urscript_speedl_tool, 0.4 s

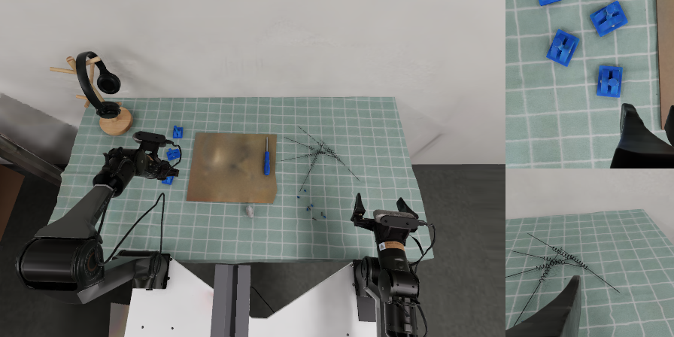R 330 711 203, 11 35 93, 99 0 -11, 100. L -274 778 316, 0 96 29, 98 5 -18, 27. Camera 910, 0 92 38, 100 0 0

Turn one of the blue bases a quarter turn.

speedl(in_tool([0.000, 0.000, 0.000, 0.00, 0.00, 0.00]), a=5) # right
rq_move(0) # right
speedl(in_tool([0.007, -0.016, 0.077, -0.05, -0.31, 0.00]), a=5) # left
rq_move(187) # left
